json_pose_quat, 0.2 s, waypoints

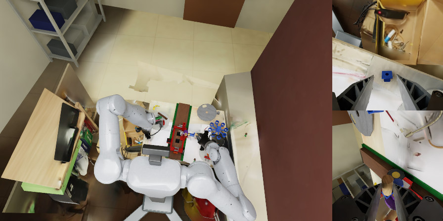R 357 -236 106, 67 43 -61, -70 7 -71, 15. L 350 118 34, -1 6 -100, 93 37 1, 36. Camera -155 -47 1355, 48 3 -88, 10 -99 2
{"right": {"position": [0.357, -0.236, 0.106], "rotation": [0.427, -0.671, 0.594, -0.119], "gripper": 0.015}, "left": {"position": [0.350, 0.118, 0.034], "rotation": [0.023, -0.561, -0.827, -0.021], "gripper": 0.036}}

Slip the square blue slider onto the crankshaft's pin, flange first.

{"right": {"rotation": [0.425, -0.673, 0.594, -0.116], "gripper": 0.006}, "left": {"position": [0.352, 0.120, 0.027], "rotation": [0.023, -0.559, -0.829, -0.023], "gripper": 0.035}}
